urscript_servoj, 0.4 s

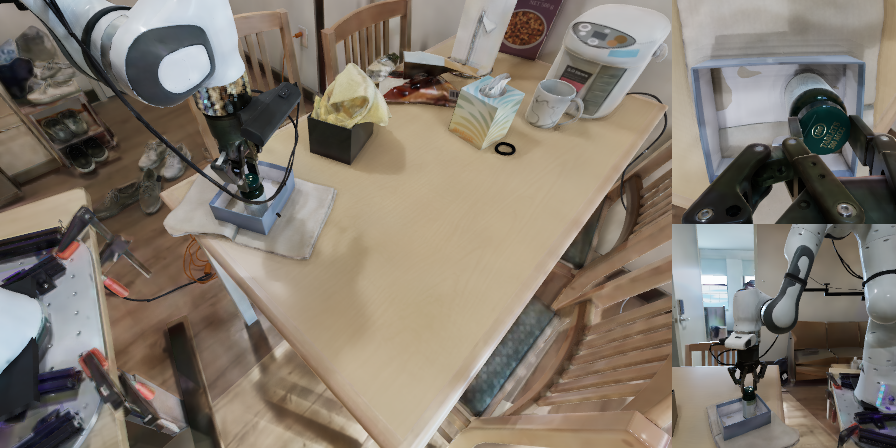R joints -23 14 31 -145 -20 157 -104, 453 84 119, 1 -1 -100, -77 -64 -1, 40. Camera 358 -421 581, 32 54 -78, 86 -51 0
servoj([-0.4089, 0.2497, 0.5444, -2.5265, -0.3474, 2.7425, -1.8092])
rq_move(138)

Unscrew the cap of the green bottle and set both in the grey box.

servoj([-0.4326, 0.2365, 0.5732, -2.5207, -0.3088, 2.7135, -1.8397])
rq_move(254)
